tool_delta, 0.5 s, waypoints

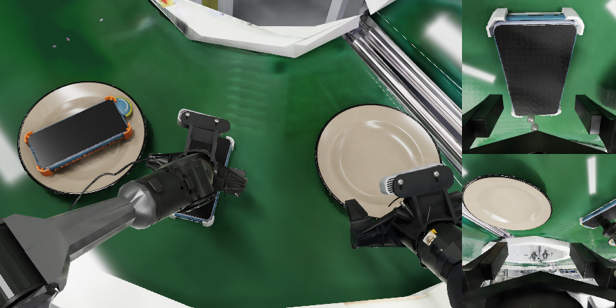R 240 679 236, -18 74 65, -96 1 -27, 83. L -31 815 336, 5 89 46, -97 -6 23, 83. Camera 871, 3 91 41, 100 -3 0

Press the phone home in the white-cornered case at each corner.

R500500500500500500501 L532489484494503505459
